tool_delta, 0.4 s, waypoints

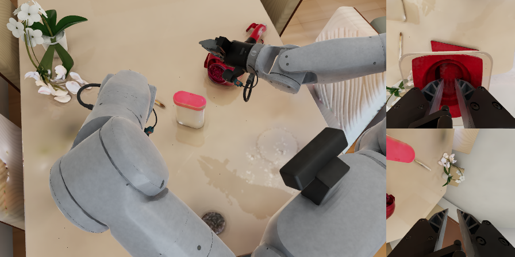R 29 795 775, -80 24 56, -44 -86 -26, 17. L -208 854 513, -32 93 19, -16 14 -98, 19. Camera 1106, 0 84 54, 100 0 0

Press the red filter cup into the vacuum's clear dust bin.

R500500500501499500501 L498500510500500500481
